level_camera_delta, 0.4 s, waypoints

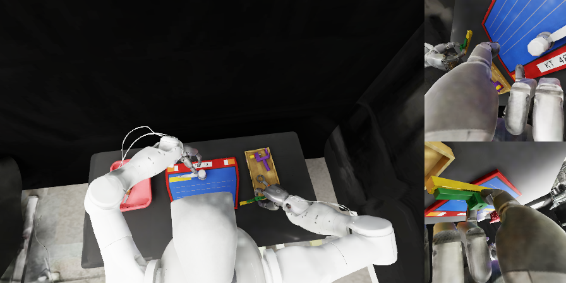R 211 1200 259, -47 88 2, 21 13 -97, 15, tips -46 -82 193, -43 -106 194, -26 -77 96, -8 -80 90, 10 -87 79. L -87 1118 384, 25 80 -54, 12 52 84, 41, tips -50 71 195, -49 122 196, -25 79 99, -6 81 93, 14 87 83. Camera 1295, -1 90 43, 100 1 0

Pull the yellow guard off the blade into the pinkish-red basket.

R396428549528486497485i500500500 L486438489454471486497t500501500i500499500
